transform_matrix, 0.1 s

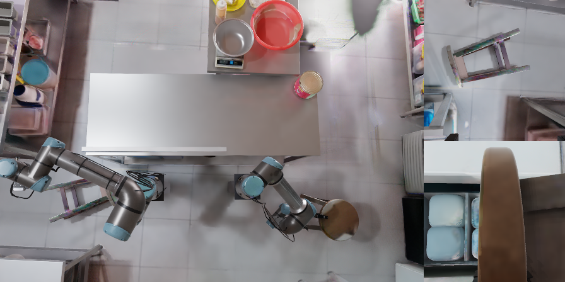R -228 -918 473, -21 -98 -6, 2 5 -100, 34. L 81 808 1217, -1 20 -98, 0 98 20, 88. Camera 3 -3 2736, 15 -4 -99, -1 -100 4
right matrix: -0.978 0.015 -0.208 -0.228 0.208 0.054 -0.977 -0.918 -0.004 -0.998 -0.056 0.473; gripper: 0.034
left matrix: -1.000 -0.001 -0.007 0.081 -0.002 0.980 0.198 0.808 0.007 0.198 -0.980 1.217; gripper: 0.088

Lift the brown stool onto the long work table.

right matrix: -0.978 0.029 -0.206 -0.231 0.208 0.131 -0.969 -0.929 -0.001 -0.991 -0.134 0.493; gripper: 0.000
left matrix: -1.000 -0.001 -0.008 0.081 -0.002 0.980 0.197 0.809 0.008 0.197 -0.980 1.217
